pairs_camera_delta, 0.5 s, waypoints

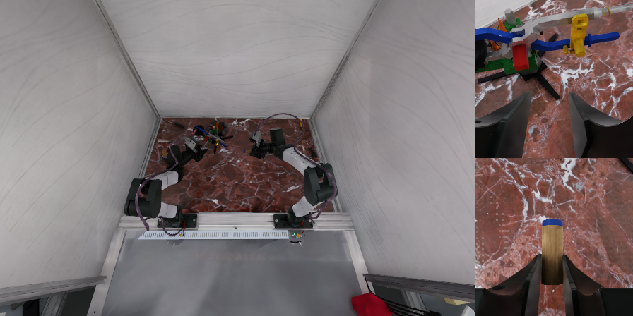R 82 -33 987, -80 -1 60, 33 -84 43, 19. L -195 -59 971, 62 -60 51, 77 59 -24, 36. Camera 964, 1 -51 -86

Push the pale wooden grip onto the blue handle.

R: position x=-45 y=-7 z=-14 rotation rx=+0.7 ry=+4.8 rz=+9.3 grip=-19 | L: position x=-7 y=-15 z=+4 rotation rx=-9.1 ry=+8.2 rz=-2.6 grip=+1
